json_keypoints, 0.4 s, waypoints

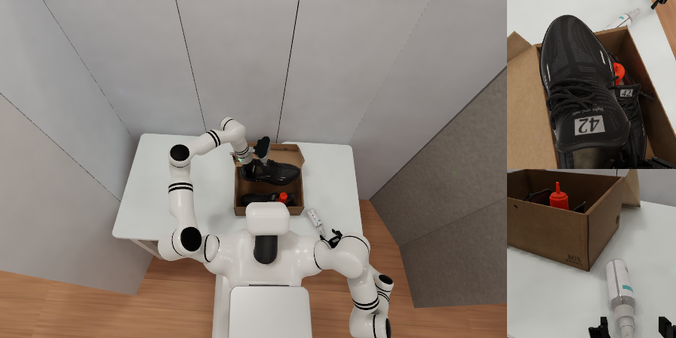R 179 -301 67, 69 38 -61, 48 -88 0, 61. L 377 48 232, -6 -26 -96, -98 18 2, 5. Camera -172 40 1329, 47 1 -88, 5 -100 2
{"right": {"points": [95.4, -346.9, 140.3, 159.5, -266.0, 67.0, 197.8, -337.0, 66.7]}, "left": {"points": [385.1, 79.0, 347.2, 364.9, 50.1, 231.8, 389.9, 45.5, 231.4]}}

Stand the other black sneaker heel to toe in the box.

{"right": {"points": [128.4, -330.5, 115.0, 192.3, -249.1, 41.7, 231.1, -321.4, 41.2]}, "left": {"points": [391.5, 74.7, 232.7, 378.0, 48.4, 115.9, 397.6, 44.7, 116.2]}}
